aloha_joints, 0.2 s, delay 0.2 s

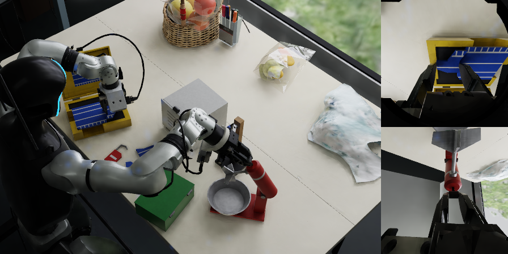R joints -107 -74 98 12 -35 -4 72, 378 -322 210, 47 -60 -64, 78 62 -1, 18. L joints -88 63 -86 -4 -11 26 -69, 292 153 54, 0 1 -100, -94 35 0, 44. Camera -203 -794 1200, 42 49 -76, 77 -64 0
[-1.535, 1.097, -1.505, -0.070, -0.192, 0.454, -1.211, 0.54, -1.867, -1.287, 1.703, 0.203, -0.612, -0.076, 1.261, 0.22]

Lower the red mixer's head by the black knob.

[-1.535, 1.097, -1.505, -0.070, -0.192, 0.454, -1.211, 0.40, -1.788, -1.320, 1.675, -0.088, -0.500, 0.125, 1.359, 0.04]
